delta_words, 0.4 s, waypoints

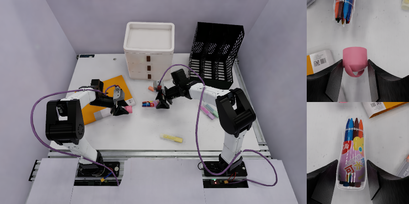R 8 776 447, -87 49 -7, -6 3 100, 49. L -154 779 415, 90 43 5, 8 -5 -100, 41. Camera 853, -1 86 51, 100 2 0

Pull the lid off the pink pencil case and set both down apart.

R right 17 down 30 near 10 tipaway 2 cw 1 close 43 L left 1 down 20 near 42 tipaway 2 ccw 7 close 41
